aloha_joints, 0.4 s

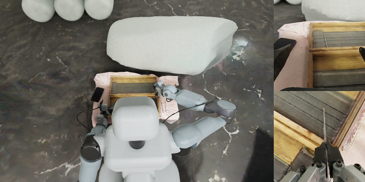R joints 1 32 -57 108 90 -41 28, 513 -169 312, 47 21 -86, 53 -85 8, 4. L joints 102 -74 -32 -128 -14 14 0, 419 212 385, 95 -14 -27, -14 -99 2, 101. Camera -169 -9 1533, 50 0 -87, -3 -100 -2
[1.775, -1.290, -0.567, -2.242, -0.253, 0.239, 0.008, 1.00, 0.018, 0.555, -0.998, 1.891, 1.576, -0.717, 0.485, 0.04]

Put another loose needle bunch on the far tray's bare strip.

[1.775, -1.290, -0.567, -2.242, -0.253, 0.239, 0.008, 1.00, 0.211, 0.683, -1.188, 1.733, 1.423, -0.715, 0.229, 0.00]
